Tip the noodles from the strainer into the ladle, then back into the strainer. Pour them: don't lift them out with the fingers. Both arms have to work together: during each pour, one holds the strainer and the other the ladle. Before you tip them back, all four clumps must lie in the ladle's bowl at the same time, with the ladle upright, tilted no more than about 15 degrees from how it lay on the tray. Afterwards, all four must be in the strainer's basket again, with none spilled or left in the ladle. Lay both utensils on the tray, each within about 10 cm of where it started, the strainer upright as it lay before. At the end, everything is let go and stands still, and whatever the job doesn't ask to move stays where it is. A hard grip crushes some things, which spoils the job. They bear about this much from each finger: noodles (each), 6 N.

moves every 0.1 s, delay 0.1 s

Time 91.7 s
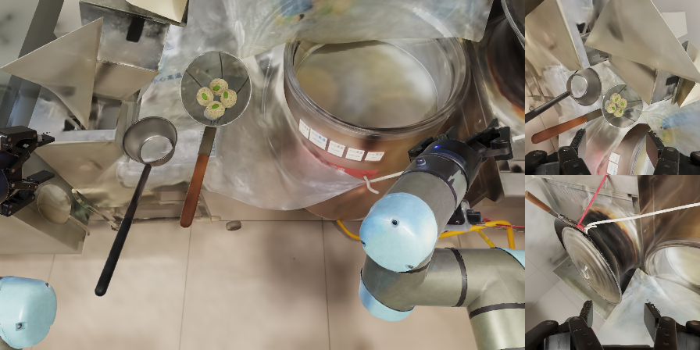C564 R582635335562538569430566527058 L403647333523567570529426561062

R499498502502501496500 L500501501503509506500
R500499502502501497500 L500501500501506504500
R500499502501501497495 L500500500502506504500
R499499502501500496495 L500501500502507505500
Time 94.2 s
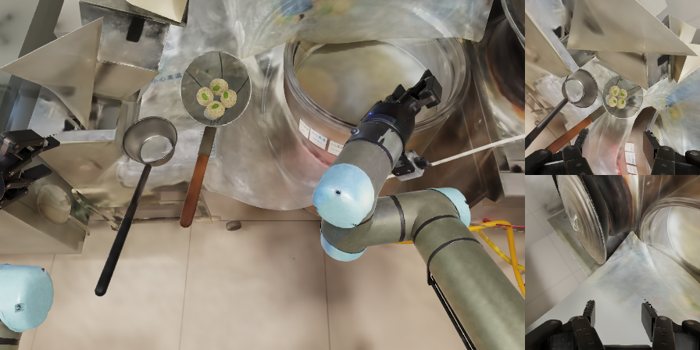C564 R559642368550523583444582512053 L403648333528567569551429548059

R430544564498481488500
R424553559498480487500
R418563553499480486500
R415570544500480486500
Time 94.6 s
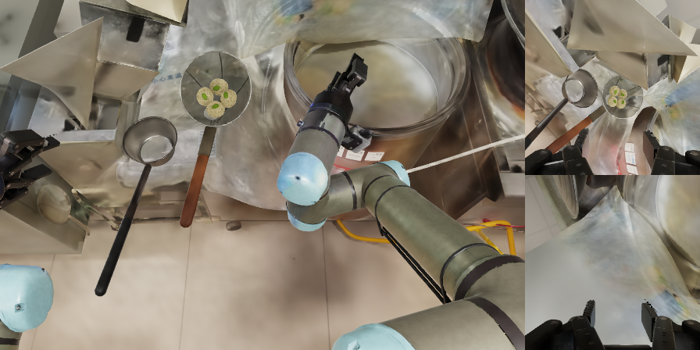C564 R532659390532518593457590497053 L403648333528567569551429548059

R413577534501480485500
R414583523502481485500
R416587510503481485500
R420590499504482485500
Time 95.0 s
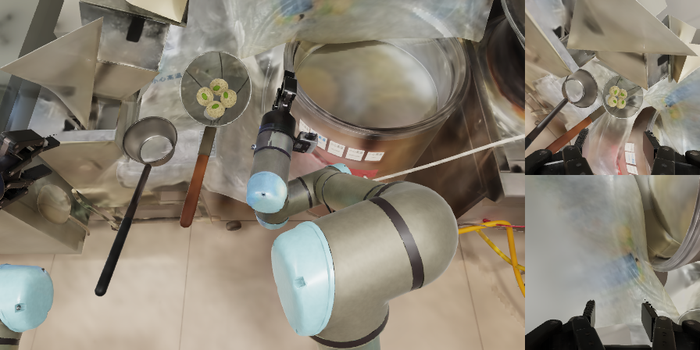C564 R501688400511511599476597491053 L403648333528567569551429548059

R425590487505482486500
R433589478506483486500
R441585470506484487500
R450581464506486488500
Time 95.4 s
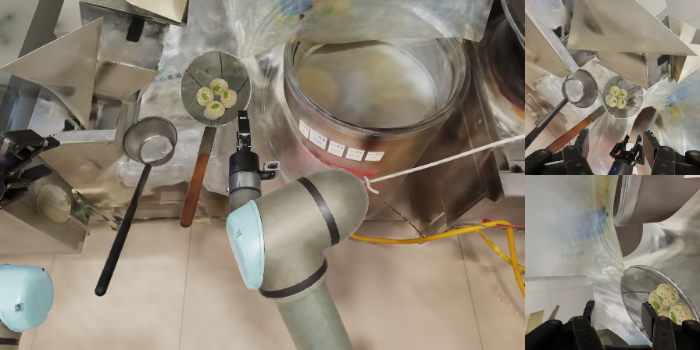C564 R476720393490504599495600495053 L403648333528567569551429548059

R458574461506488489500
R466565460505490491500
R474555463505491492500
R481544468504493494500
